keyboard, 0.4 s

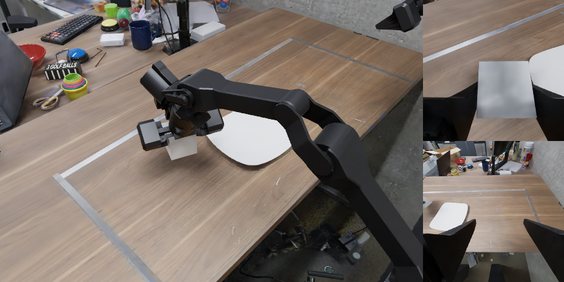R 434 358 840, -56 64 52, 69 1 72, 86. L -84 555 633, -19 84 51, 93 -1 37, 61. Camera 643, 0 67 74, 100 1 0

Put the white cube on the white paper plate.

L> d83 r21 w40 q5 x15
